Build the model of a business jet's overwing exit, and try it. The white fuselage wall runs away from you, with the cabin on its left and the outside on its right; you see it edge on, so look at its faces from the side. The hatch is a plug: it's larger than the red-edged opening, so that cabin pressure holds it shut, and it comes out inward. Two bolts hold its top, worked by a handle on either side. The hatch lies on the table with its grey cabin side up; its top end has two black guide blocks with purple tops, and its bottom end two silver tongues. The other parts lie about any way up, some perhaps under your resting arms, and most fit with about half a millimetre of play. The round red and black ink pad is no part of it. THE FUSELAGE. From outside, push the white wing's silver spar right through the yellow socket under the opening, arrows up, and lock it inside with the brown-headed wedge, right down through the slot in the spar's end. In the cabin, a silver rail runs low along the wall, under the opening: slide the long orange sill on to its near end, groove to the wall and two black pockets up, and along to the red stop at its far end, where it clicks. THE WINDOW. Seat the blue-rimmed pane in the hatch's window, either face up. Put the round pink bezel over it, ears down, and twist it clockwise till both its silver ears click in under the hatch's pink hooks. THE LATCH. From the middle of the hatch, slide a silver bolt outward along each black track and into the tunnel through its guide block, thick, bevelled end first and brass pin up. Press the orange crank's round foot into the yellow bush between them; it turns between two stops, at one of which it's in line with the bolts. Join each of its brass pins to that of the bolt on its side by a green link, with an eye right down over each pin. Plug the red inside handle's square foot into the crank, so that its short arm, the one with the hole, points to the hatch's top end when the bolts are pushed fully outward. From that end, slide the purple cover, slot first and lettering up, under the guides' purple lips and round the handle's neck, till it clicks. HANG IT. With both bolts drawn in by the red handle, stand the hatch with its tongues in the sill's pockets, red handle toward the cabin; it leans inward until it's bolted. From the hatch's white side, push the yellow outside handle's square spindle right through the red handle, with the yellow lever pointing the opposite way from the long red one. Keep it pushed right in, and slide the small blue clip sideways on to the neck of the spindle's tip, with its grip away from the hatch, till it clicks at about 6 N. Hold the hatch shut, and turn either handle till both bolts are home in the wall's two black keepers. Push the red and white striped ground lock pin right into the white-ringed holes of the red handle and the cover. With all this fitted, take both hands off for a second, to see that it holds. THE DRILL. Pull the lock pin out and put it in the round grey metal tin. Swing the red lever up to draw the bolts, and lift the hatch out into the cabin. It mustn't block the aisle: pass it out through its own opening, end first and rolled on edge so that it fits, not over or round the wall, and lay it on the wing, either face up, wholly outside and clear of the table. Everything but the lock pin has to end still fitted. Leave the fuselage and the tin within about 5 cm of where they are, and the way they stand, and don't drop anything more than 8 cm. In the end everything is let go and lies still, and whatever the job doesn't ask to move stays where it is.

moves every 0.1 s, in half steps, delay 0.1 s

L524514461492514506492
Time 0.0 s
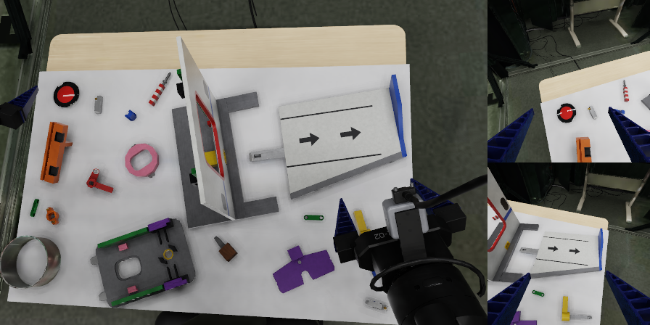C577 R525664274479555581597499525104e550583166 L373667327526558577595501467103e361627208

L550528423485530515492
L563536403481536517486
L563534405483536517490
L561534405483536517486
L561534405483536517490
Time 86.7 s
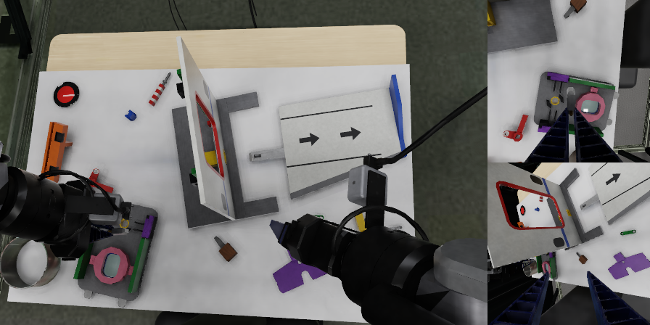C577 R494657261448576540577562481054e569551215 L414688262524596489497489401009e351575270

R594518537546482450500 L477554517518528531492
R586518532542482452500 L479556513515524525492e536568498
R579520522536484456505 L484562507509512516492e509576478
R575520520532486458505 L496568496
R577522522532488458505 L500540498
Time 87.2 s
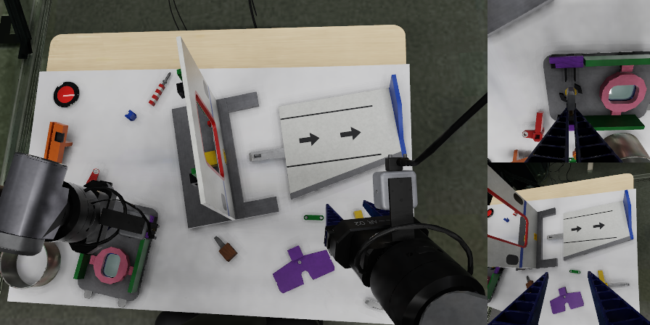C577 R515662269472573562596525513057e569551213 L409703267501600500478500402009e361589271

R577522522534488458500 L498512500e487524481
R547516510519492477500e503530476 L500502500e485516483
R516508499504498494500e501510484
hold
hold
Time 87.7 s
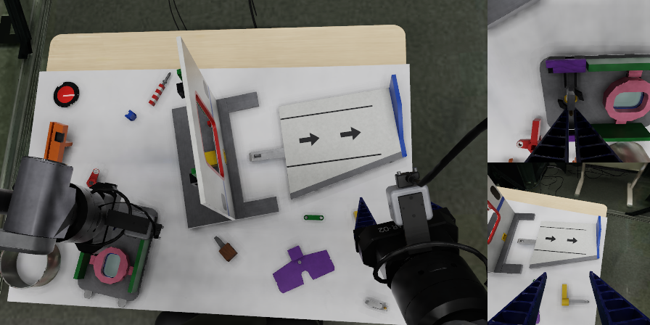C577 R527665273483566573597501522060e570557210 L409706267501600500478500402009e360595269

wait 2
L496504500
L492508502
L490510503
L492510500e487516483
L496510498e489520481
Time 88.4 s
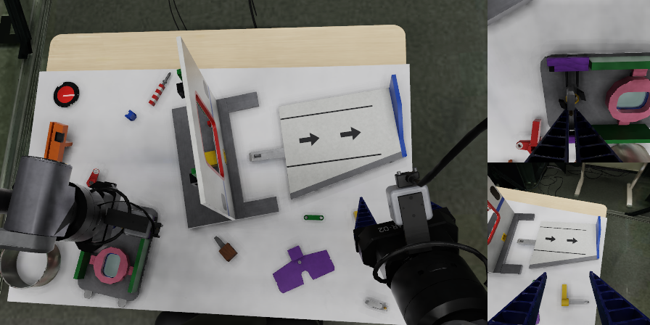C577 R527665273483566573597501522060e570557209 L408707268501600500478500402009e360595268

L500500500
hold
hold
hold
L500500500500500500514
hold
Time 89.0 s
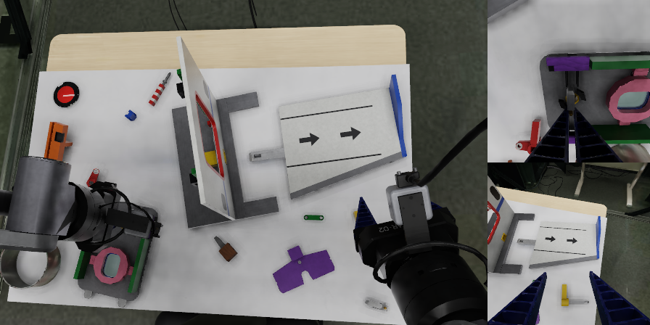C577 R527665273483566573597500522060e570557209 L408708268501600500478500402010e359597266

L500498500
L500498500500500500492
L500500500500500500491
L500500500500500500494
hold
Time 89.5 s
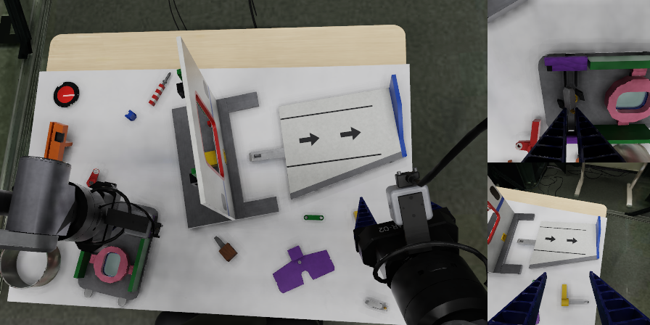C577 R527665273483566573597500522060e570557209 L408708268501600500478500402014e359597266

hold
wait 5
L500490500
L500480500
L498478500510502494500
L498484498517504487500
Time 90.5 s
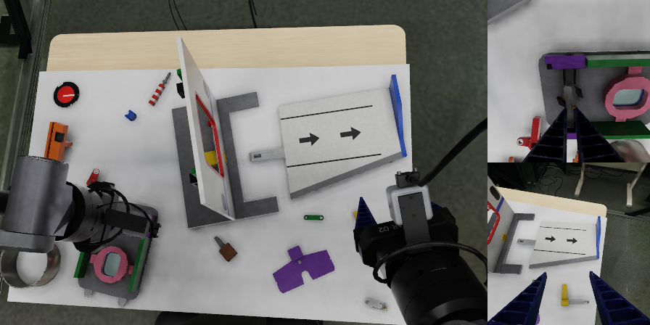C577 R527665273483566573597500522060e570557209 L408706267501600500478500402013e358596266

L495492482523504483500
L497496480527504481500e438522431
L495500474527506479500e436524417
L495500478529504479500
L483500481523504481505
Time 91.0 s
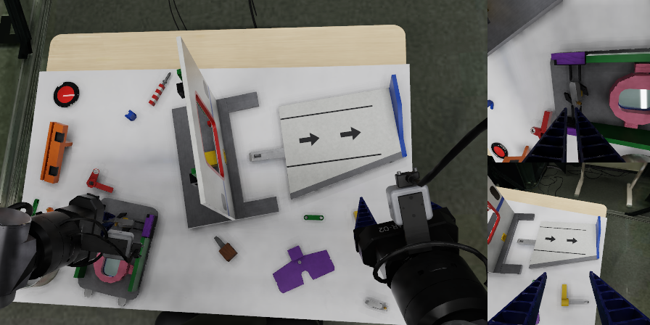C577 R527665273483566573597500522060e570557209 L408703268519594527476531408013e345600249

L493500482515500487505
L480496497525496485500e546572145
L450500499535492482500e568528178
L424506494539490484500e565486242
L419512486526488495500e542472346
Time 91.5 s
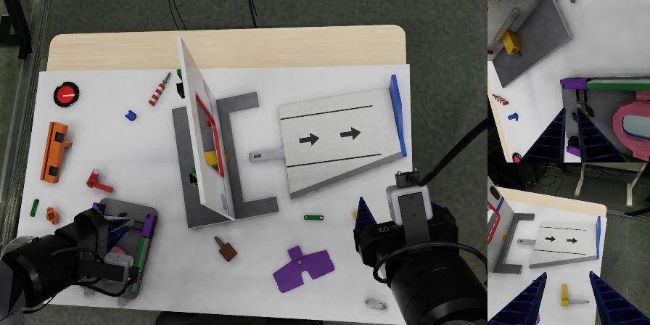C577 R527665273483566573597500522060e570557209 L414701266539582543477553419017e344613201

L451514482504490502500
L498496504
hold
hold
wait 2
L496474494500500500517
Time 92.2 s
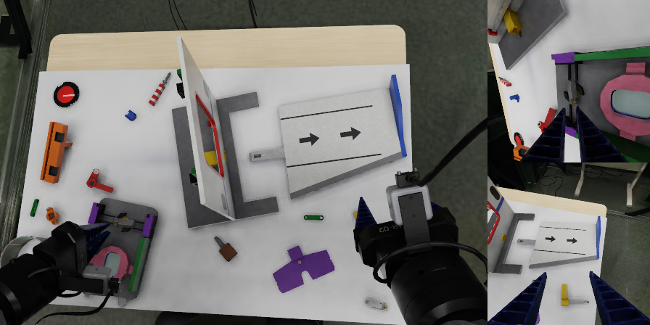C577 R527665273483566573597500522060e570557209 L406702264537579550481559421017e348610183

L489446489500500500517
L487432485500500500526
L489432485500500500518e504462452
L495460490500500498510e514480461
L496486498
